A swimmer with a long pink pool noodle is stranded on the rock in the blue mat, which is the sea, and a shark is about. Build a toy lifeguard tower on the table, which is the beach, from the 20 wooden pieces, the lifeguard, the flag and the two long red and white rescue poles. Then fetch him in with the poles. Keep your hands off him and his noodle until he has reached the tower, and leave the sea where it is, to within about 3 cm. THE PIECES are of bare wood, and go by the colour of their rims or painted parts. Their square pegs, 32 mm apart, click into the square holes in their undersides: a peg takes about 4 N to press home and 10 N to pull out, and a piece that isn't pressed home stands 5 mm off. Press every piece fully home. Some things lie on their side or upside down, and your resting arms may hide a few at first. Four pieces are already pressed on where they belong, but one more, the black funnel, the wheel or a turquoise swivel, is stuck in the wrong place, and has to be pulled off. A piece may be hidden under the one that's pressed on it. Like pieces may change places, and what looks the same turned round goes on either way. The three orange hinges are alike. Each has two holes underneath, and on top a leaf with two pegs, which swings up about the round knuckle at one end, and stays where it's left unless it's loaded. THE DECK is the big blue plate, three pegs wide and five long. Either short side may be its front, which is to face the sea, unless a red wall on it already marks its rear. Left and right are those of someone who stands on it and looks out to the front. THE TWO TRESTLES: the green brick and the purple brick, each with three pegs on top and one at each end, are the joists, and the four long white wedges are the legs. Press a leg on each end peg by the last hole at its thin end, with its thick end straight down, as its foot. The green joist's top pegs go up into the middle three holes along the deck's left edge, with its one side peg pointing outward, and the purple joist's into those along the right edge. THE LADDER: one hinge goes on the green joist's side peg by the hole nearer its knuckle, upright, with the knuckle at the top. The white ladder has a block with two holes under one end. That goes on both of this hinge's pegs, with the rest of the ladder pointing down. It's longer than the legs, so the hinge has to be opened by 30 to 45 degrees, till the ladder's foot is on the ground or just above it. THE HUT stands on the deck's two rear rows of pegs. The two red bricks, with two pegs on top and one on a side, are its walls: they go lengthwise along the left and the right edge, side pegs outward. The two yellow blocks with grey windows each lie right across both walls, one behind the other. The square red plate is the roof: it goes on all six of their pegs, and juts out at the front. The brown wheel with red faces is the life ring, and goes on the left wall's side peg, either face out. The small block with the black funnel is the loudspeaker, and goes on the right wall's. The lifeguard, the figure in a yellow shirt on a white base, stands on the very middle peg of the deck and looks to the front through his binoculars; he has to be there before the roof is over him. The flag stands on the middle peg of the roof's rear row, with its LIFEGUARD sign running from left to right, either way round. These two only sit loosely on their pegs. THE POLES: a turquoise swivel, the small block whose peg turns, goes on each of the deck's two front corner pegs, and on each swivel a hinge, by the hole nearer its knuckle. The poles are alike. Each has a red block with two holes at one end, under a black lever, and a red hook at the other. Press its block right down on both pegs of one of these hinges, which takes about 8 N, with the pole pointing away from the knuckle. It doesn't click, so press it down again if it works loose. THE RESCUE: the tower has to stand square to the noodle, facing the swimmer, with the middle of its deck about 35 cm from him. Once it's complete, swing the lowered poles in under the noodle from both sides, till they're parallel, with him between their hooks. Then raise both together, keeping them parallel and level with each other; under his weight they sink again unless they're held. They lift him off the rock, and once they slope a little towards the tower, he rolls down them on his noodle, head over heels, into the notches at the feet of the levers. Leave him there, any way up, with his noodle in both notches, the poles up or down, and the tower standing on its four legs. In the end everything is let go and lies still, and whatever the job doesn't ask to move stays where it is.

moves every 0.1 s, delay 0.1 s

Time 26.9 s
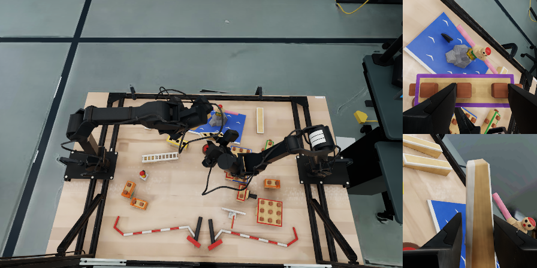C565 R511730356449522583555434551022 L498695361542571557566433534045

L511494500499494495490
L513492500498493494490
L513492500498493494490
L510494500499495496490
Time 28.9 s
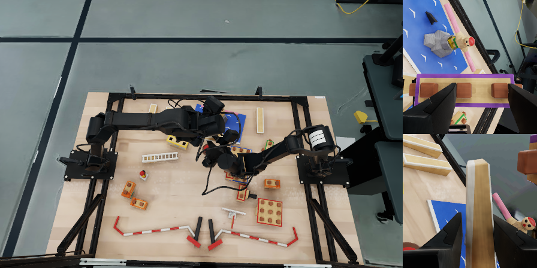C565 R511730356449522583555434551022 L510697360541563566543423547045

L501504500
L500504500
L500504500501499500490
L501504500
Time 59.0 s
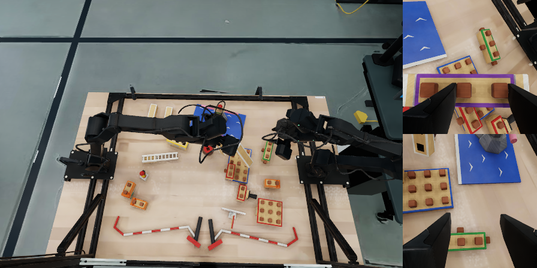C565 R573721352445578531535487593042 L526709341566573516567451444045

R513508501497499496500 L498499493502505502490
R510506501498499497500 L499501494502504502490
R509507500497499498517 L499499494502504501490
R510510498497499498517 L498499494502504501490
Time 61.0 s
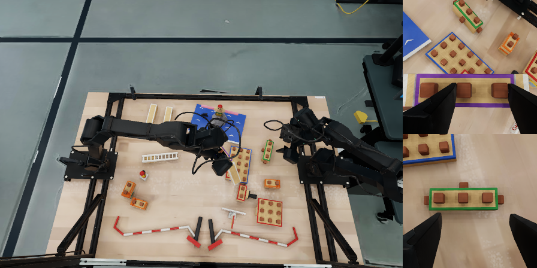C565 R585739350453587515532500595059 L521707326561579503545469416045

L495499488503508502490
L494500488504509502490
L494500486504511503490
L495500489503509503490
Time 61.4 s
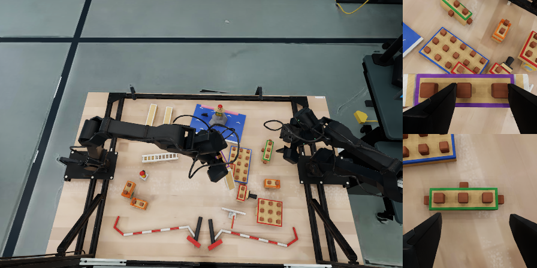C565 R585739349453587515532500595059 L519706320558581499533475409045

L495500489503509502490
L493501488504510502490
L492501487504511502490
L494501488503509502490
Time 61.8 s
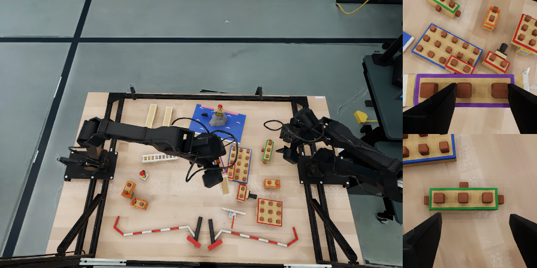C565 R585739349453587515532500595059 L517706317556583496523479405045

L494502489503508502490
L493502488503509502490
L492502487504511502490
L494502490503509502490
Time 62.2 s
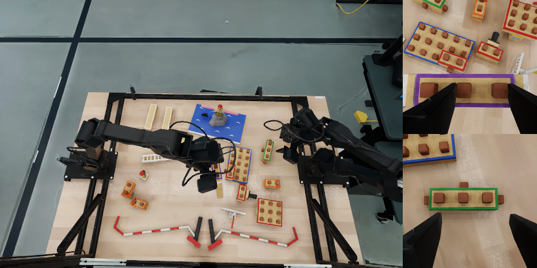C565 R585739349453587515532500595059 L514707312553584492511484402045

L494502490503509501490
L493503489503509501490
L492504488504511502490
L493503490503509502490
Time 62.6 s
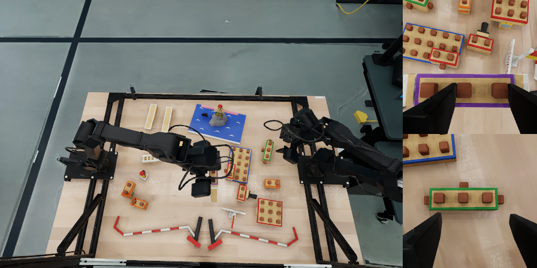C565 R585739349453587515532500595059 L512707308550586489498488401045

L493506491503508501490
L494508491503508501490
L494509490502508501490
L494507491502508501490
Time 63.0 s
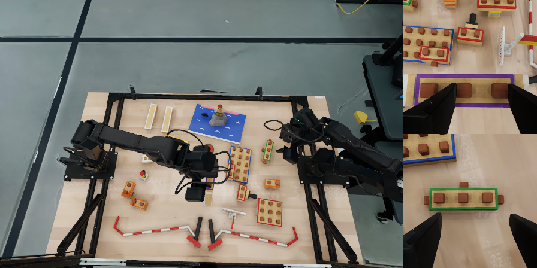C565 R585739349453587515532500595059 L509710304547587486487492401045

L494507493502507501490
L497504496501504501490
L498505498
L499507499500501500490
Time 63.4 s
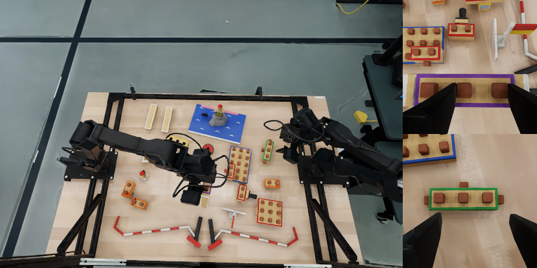C565 R585739349453587515532500595059 L507712302545588484479493402045

L499509499
L499508499
L499507499501501500490
L499506499
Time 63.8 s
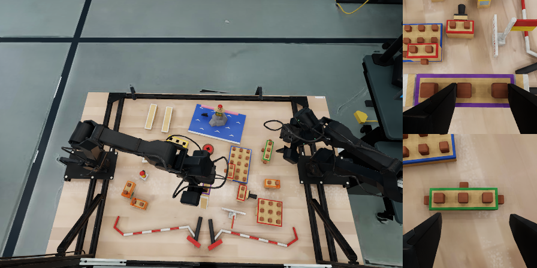C565 R585739349453587515532500595059 L506715301545588484478493403045

L499506499
L499506500500501501490
L499505499
L499505499
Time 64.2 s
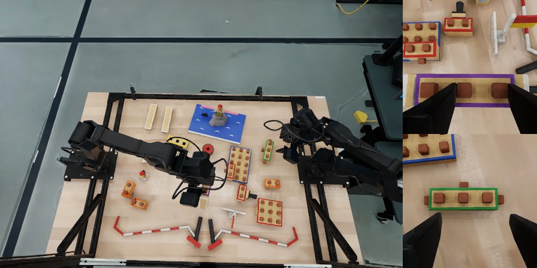C565 R585739349453587515532500595059 L506716301545588484477494403045

L499507500
L500506499
L499505499501501500490
L499505499
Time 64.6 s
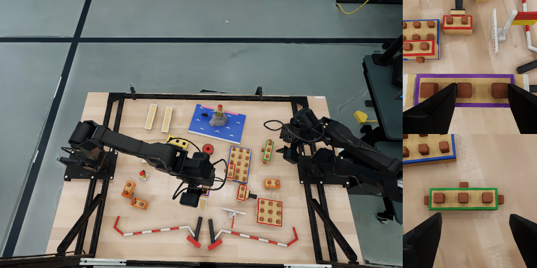C565 R585739349453587515532500595059 L506718301545588484477494403045

L499506499
L500505500
L500503500
hold
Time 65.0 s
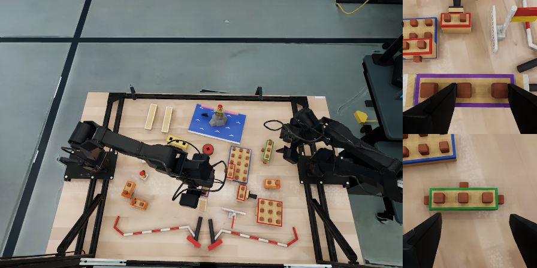C565 R585739349453587515532500595059 L506720300545588484476494403045

hold
hold
R497505500 L499502500500501501490
R494509501 L500504500
R494511502 L500504500
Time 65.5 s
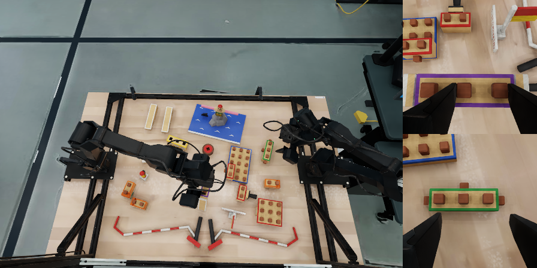C565 R584741350453587515531500595059 L506721300544588484476495403045

R495510502 L500504501
R495509502 L499503501
R495508501 L500502501
R496507501500499500500 L500502500
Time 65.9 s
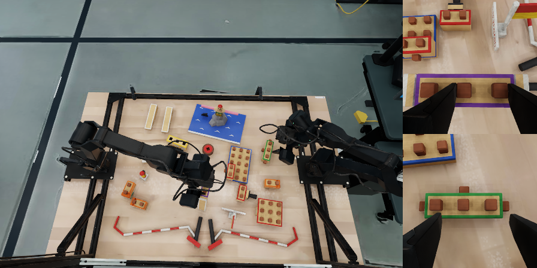C565 R582744350453587515531500595059 L505722301544588484476494403045

R496506501 L500502501
R497504501
R498504501 L500502500
R498505501
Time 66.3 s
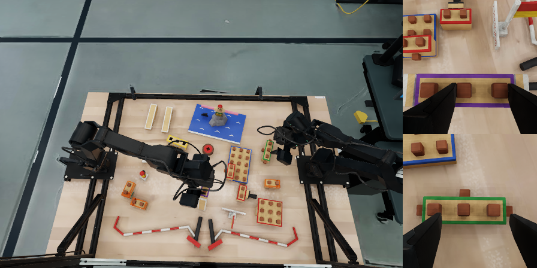C565 R581746350453587515530500595059 L505722301544588484476494403045

R498505501 L500501500
R498504501 L500501501
R498504501 L500502501
R497504500 L500502500
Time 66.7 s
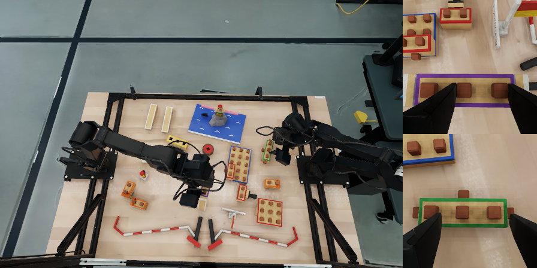C565 R580748351453587515530500595059 L505723301544588484476494403045

R498504501
R498504501 L500501500
R498504501
R498504501 L500502500
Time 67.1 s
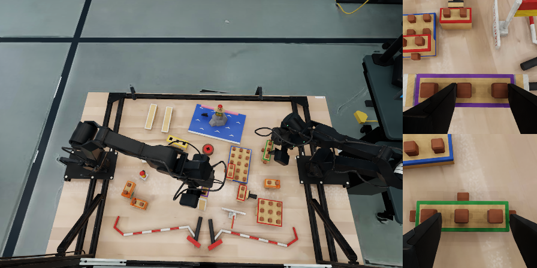C565 R579750351453587515530500595059 L505723301544588484476494403045

R498504501 L500502501
R498504501
R499501501501501500460 L500501500
R500500500500501500460 L500502499
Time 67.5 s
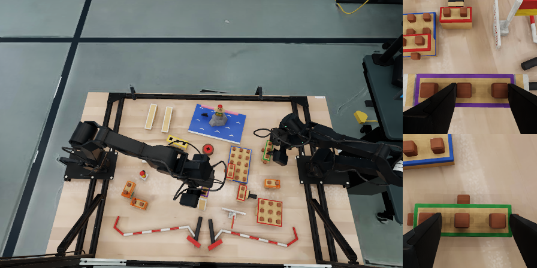C565 R578751351453587515530500595053 L505724301544588484476494403045

R500500500500500500460
R500500500500500500460
R500500500500500500460
R500500500500500500460
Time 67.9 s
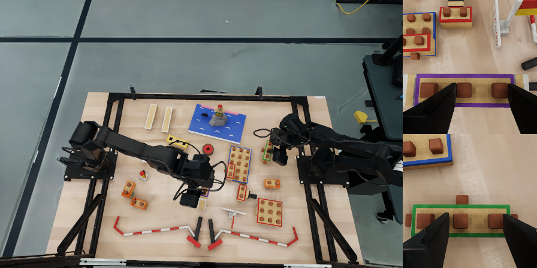C565 R578751351453587515531500595045 L506724301544588484476494403045

hold
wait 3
L500501500501500500515
L500500500501500500515
L500500501500500500513
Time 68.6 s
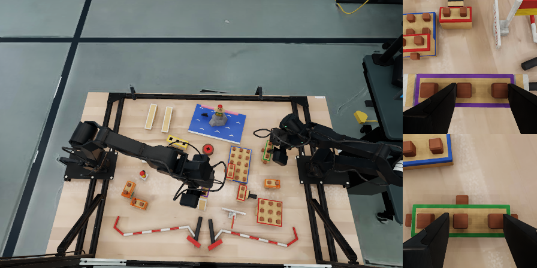C565 R578751351453587515531500595045 L505724301544588484475495403051

hold
hold
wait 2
L497495501
L494489502
